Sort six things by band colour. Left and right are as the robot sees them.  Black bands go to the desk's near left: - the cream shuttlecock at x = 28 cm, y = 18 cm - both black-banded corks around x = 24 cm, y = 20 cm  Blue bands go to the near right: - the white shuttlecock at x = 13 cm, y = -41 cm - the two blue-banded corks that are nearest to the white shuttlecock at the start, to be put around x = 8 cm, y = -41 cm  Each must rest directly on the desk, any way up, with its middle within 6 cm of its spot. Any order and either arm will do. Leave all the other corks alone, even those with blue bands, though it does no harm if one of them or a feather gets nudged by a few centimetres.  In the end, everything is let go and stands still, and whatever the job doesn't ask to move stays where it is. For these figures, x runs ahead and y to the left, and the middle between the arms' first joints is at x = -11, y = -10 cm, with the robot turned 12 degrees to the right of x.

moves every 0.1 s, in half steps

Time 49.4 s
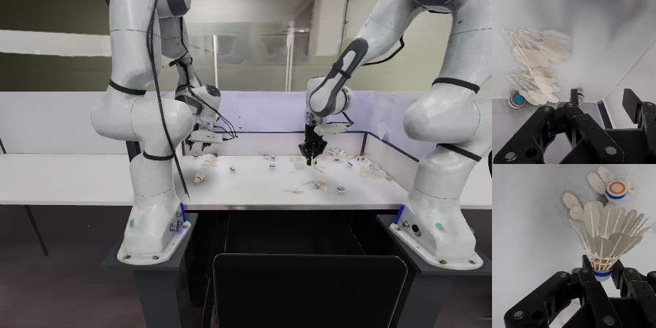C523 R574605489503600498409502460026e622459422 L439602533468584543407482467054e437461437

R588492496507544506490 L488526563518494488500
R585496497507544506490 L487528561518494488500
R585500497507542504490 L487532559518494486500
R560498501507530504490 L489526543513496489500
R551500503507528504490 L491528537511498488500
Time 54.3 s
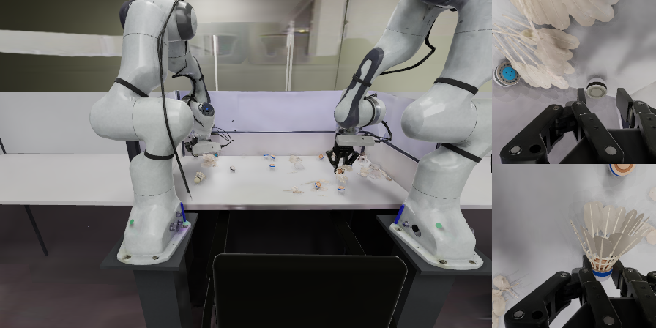C523 R602613486499600500400499505026e627458421 L435614553473577558409500458040e437474456

R509522506 L489520520
R509522506 L491520520
R507524504 L491520520
R507524504 L491520518
R505522503 L493518519
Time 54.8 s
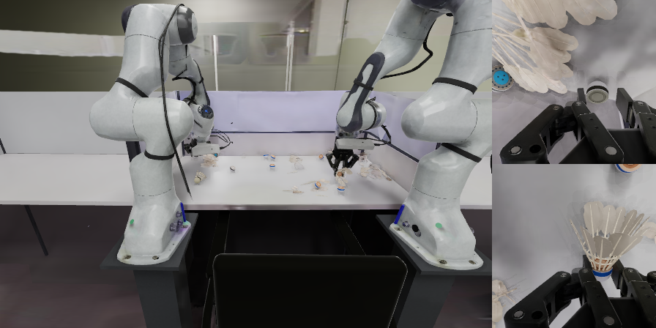C523 R602617486499600500400499505026e628459425 L434617555472577558409499458040e436476459

R503520503 L494518517
R503518503 L494516517
R503514503 L496514515
R505512503 L497512514
R505508503 L497508512
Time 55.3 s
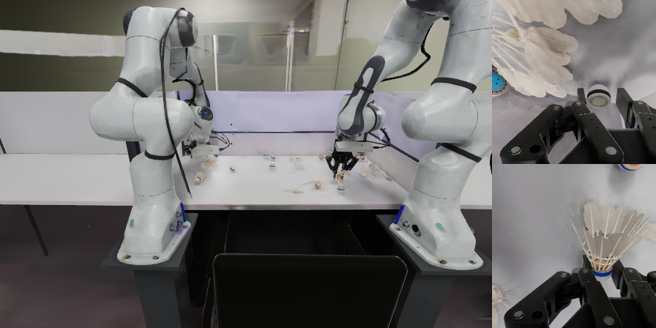C523 R602620486499600499400499505026e628461429 L433619557472577558409499458040e436478461

R506506501 L498506508
R506504501 L498504508
R506502501 L500504506
R506502501 L500504506
R506502501 L501504504
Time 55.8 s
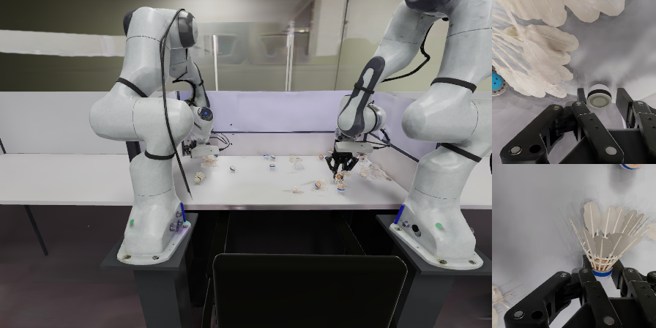C523 R602620486500600500400500505026e629461430 L433620558472577558409499458040e436479462

R506502501 L501504502
hold
hold
hold
hold
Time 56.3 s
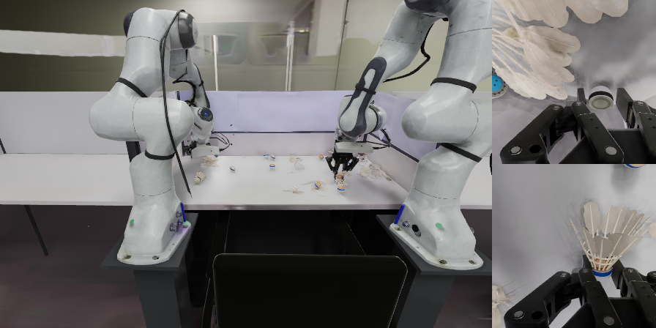C523 R603621486501600500400501506026e629461430 L433620558472577558409499458040e436479462

hold
hold
R500500500500500500529 L498498500500500500460
R500500500500500500529 L498498500500500500460
R500500500500500500529 L500498500500500500461
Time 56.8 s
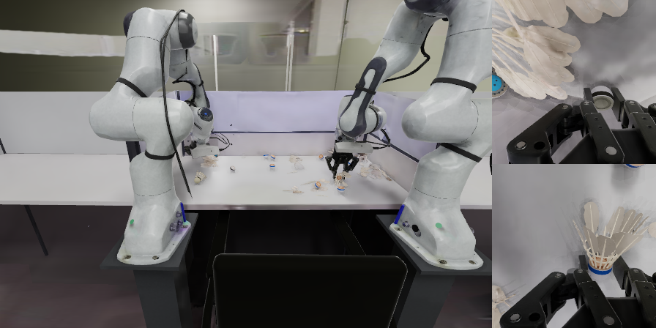C523 R603621486500600500400500506041e629461430 L433620558472577558409499458026e436479462

R500500500500500500520 L500498500500500500474
R500500500500500500508 L500498500500500500474
L500498500500500500474
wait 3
R500464500 L506466485
R500428500 L514434470
